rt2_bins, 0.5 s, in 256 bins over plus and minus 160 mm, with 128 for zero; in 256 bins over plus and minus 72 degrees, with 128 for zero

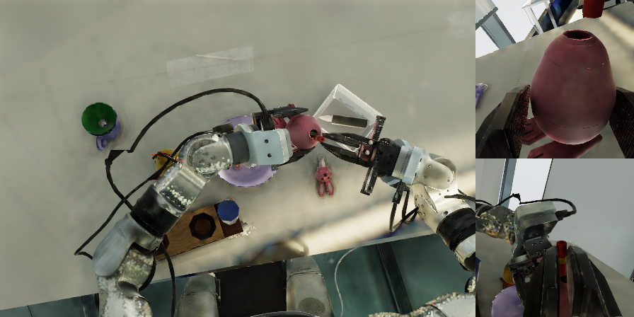R 283 -136 212, 37 89 27, 85 -44 28, 7. L 319 -119 147, 17 -95 -26, -92 -6 -38, 54. Camera 146 16 822, 21 -3 -98, -16 -99 0

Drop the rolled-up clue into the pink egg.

0 128 128 127 128 128 128 255 128 128 128 128 128 128 214
